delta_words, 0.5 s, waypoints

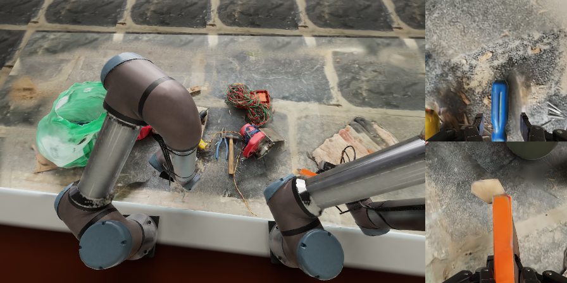R 503 924 163, -16 99 7, 42 0 91, 27. L -151 998 290, 0 100 0, -78 0 -63, 50. Camera 1067, -1 93 36, 100 1 0

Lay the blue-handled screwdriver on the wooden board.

R down 31 tipaway 0 close 27 L right 2 down 48 away 1 tipaway 0 open 1
